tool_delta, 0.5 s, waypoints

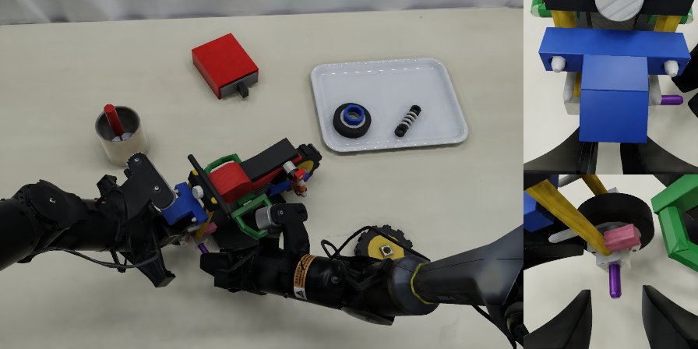R -34 658 219, -81 49 32, 58 71 39, 34. L -106 644 255, 46 83 30, 55 -1 -83, 18. Camera 737, 3 88 47, 100 -4 0

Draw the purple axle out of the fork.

R499500515500500500496 L500500500500501500498
